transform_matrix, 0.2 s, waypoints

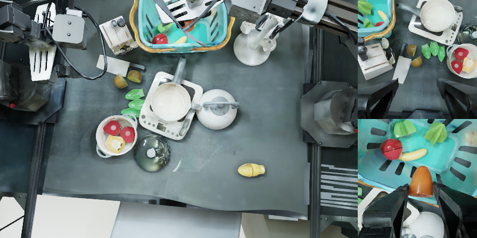R 177 6 186, 21 12 -97, 46 -89 -1, 29. L 47 241 208, 3 -38 -92, -100 -7 0, 60. Camera -131 9 724, 11 0 -99, 7 -100 1
right matrix: 0.864 0.457 0.211 0.177 0.441 -0.889 0.120 0.006 0.242 -0.011 -0.970 0.186; gripper: 0.029
left matrix: 0.062 -0.998 0.026 0.047 -0.923 -0.068 -0.379 0.241 0.380 -0.001 -0.925 0.208; gripper: 0.060

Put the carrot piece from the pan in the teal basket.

right matrix: 0.885 0.412 0.216 0.193 0.399 -0.911 0.101 0.002 0.239 -0.003 -0.971 0.183; gripper: 0.000
left matrix: 0.062 -0.998 0.026 0.046 -0.923 -0.067 -0.379 0.241 0.380 0.000 -0.925 0.208
